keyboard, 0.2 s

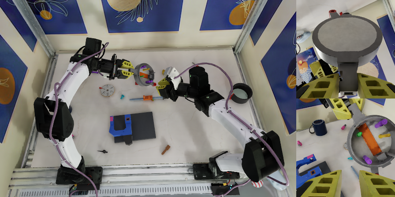R 39 721 487, -86 33 40, 43 3 90, 19. L -78 701 555, 93 37 7, 8 -37 92, 18. Camera 977, -1 86 51, 100 1 0

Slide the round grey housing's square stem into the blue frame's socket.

R> a8 f3 w2 x1 L> x17
